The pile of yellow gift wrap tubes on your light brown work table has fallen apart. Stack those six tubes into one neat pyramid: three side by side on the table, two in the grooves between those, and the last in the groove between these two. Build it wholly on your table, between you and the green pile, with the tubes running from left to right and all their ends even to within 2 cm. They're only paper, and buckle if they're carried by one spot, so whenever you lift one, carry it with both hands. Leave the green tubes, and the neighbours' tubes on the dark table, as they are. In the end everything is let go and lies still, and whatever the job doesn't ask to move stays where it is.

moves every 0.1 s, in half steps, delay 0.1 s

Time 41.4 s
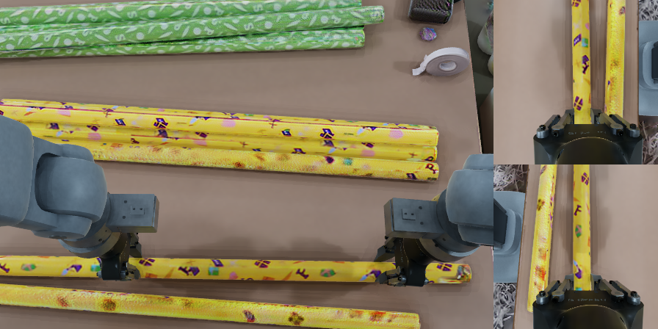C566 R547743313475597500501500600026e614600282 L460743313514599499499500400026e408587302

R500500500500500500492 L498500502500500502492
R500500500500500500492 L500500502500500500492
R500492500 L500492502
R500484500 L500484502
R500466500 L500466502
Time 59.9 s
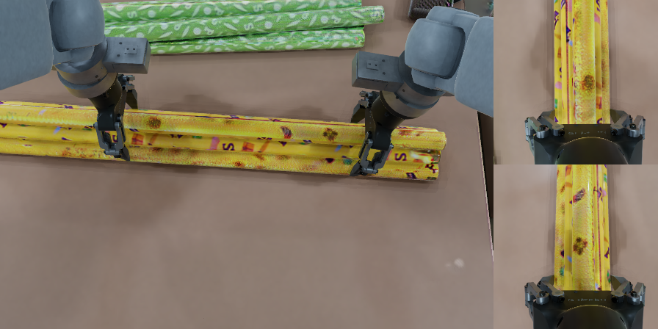C566 R540744363475597501506500600088e587610303 L453744367514599499494500400088e416605310

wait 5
R500500500500500500514 L500502500500500500514
R500500500500500500514 L500502500500500500514
R500500500500500500510 L498500500500500500510
hold
hold
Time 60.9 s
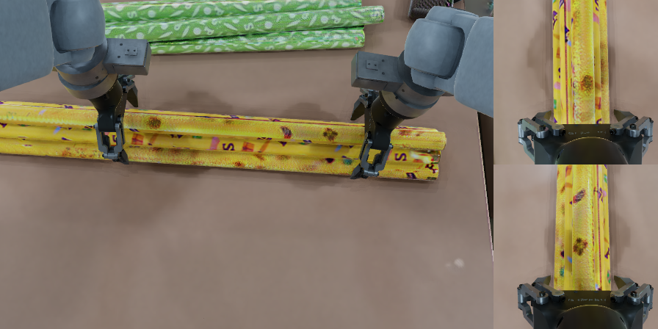C566 R540744363475597501506500600101e588609303 L453744367514599499493499400101e416604310

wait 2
R500480500 L500480502
R500460500 L500460500
R502432502 L500434502
R502416502 L500422498
R500402502 L500408500
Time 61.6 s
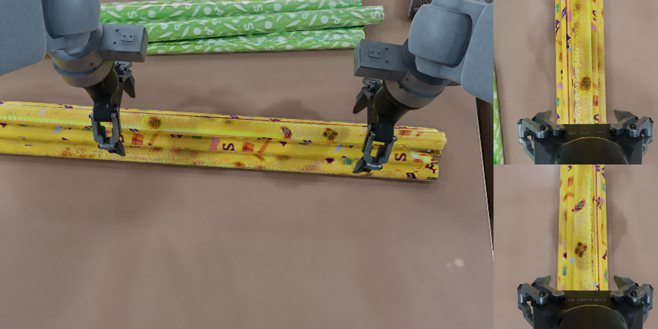C566 R540735362475597501505501600101e589604301 L453735367514599499493500400101e415598308

R498396502e534452468 L500400498
R500392502e536456466 L500398498e472444468
R496392504 L502398498e474450468
R498434504 L504440498
R500478504 L504480500
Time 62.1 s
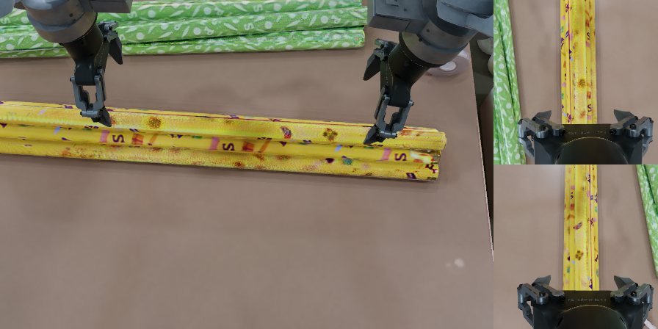C566 R539711363475597501506500600101e595592295 L453710367514599499493500400101e410585302

R502502496 L498504496
R504502496 L498504498
R504502496
R504502498
hold
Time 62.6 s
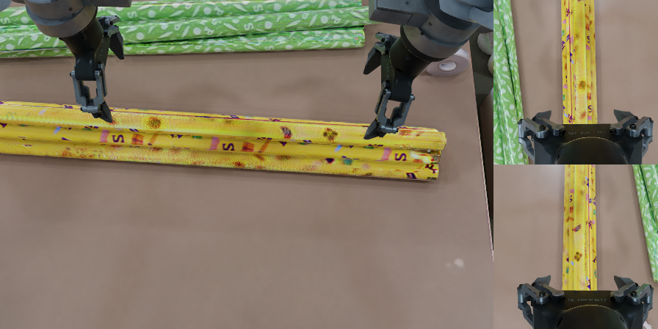C566 R539709363475597501505500600101e595591294 L453709367514599499493500400101e410584301

hold
hold
hold
hold
hold
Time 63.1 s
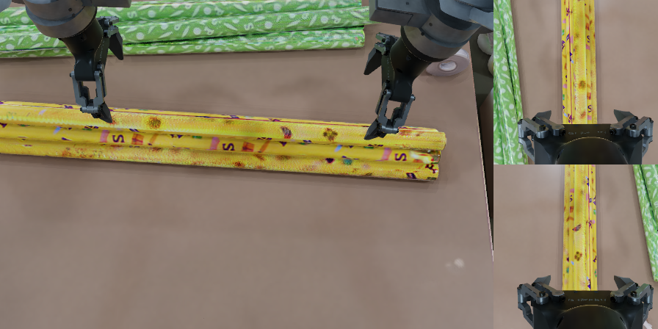C566 R539709363475597501505500600101e595591294 L453709367514599499493500400101e410584301

hold
hold
hold
hold
hold
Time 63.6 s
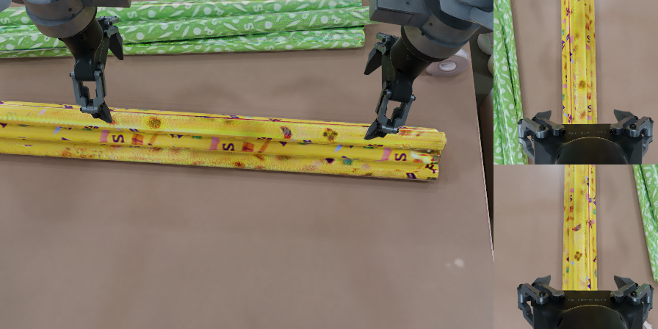C566 R539709363475597501505500600101e595591294 L453709367514599499493500400101e410584301

hold
hold
hold
hold
hold
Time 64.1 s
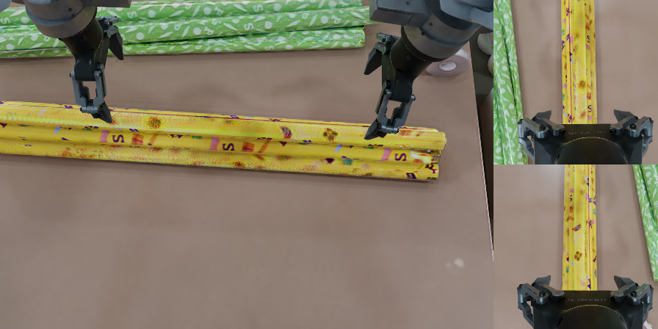C566 R539709363475597501505500600101e595591294 L453709367514599499493500400101e410584301

done
